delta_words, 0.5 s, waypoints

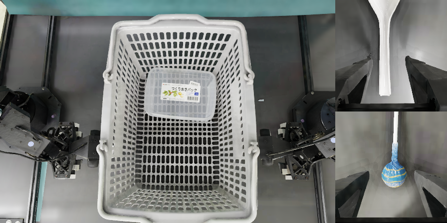R 312 768 55, -8 100 -2, 1 2 100, 47. L -293 769 58, 8 100 -2, 1 -2 -100, 37. Camera 795, -3 97 24, 100 3 0

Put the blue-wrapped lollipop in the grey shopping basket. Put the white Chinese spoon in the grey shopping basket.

R right 7 down 20 away 4 tipaway 1 tipright 2 close 47 L left 3 down 17 away 5 tipaway 1 tipleft 1 close 37
